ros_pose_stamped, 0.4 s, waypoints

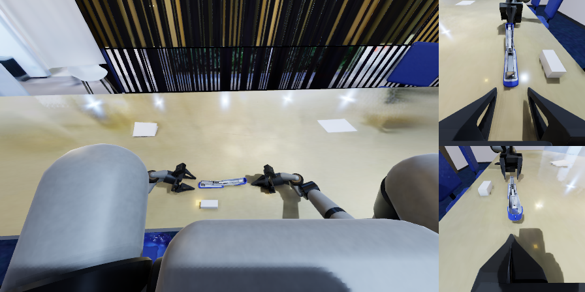R 433 -109 16, 0 92 -38, 100 0 -1, 0. L 434 189 25, -1 -88 -47, -100 1 1, 55. Base. Camera 65 60 672, 69 0 -72, 0 -100 0
right_pose: {position: {x: 0.4335, y: -0.1088, z: 0.0162}, orientation: {x: -0.591, y: -0.585, z: -0.389, w: 0.396}}
right_gripper: {position: 0.0000}
left_pose: {position: {x: 0.4336, y: 0.1891, z: 0.0254}, orientation: {x: 0.605, y: -0.606, z: 0.361, w: 0.369}}
left_gripper: {position: 0.0545}
base: {forward: 0.0000, left: 0.0000, turn_left: 0.000}

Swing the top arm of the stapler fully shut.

right_pose: {position: {x: 0.4355, y: -0.1024, z: 0.0143}, orientation: {x: -0.590, y: -0.586, z: -0.388, w: 0.397}}
left_pose: {position: {x: 0.4387, y: 0.1732, z: 0.0240}, orientation: {x: 0.603, y: -0.606, z: 0.366, w: 0.368}}
left_gripper: {position: 0.0553}
